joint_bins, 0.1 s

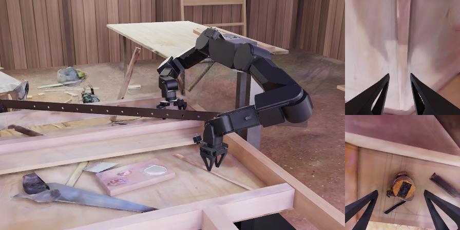R joints -30 54 60 -123 -50 41 75, 218 -179 45, -3 21 -98, 98 18 0, 99. L joints 21 -76 -52 112 51 -28 -65, 251 365 33, 1 2 -100, -92 -38 -2, 45. Camera 911 1683 785, -33 -88 -34, -94 35 0

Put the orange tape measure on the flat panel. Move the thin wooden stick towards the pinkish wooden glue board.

131 127 129 132 134 129 124 253 127 130 127 126 125 128 130 116
